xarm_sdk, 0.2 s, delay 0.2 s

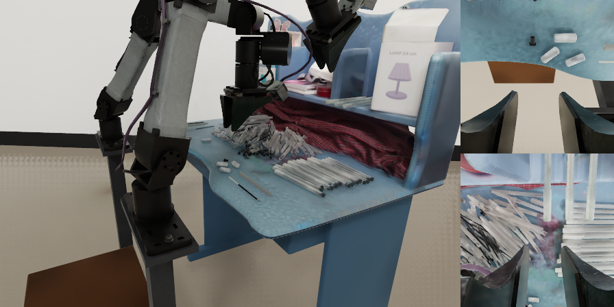R 447 -162 243, 62 13 -77, 0 -99 -17, 29. L 249 -65 99, -2 -1 -100, 0 -100 1, 36. Camera -100 -725 291, 43 83 -34, 89 -46 0
right.set_servo_cartesian([447.2, -161.8, 242.6, -167.5, -37.9, -8.0])
right.set_gripper_position(281)
left.set_servo_cartesian([249.2, -65.5, 98.5, 179.3, 1.2, -0.1])
left.set_gripper_position(353)

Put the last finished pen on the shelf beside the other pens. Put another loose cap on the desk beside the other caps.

finish()
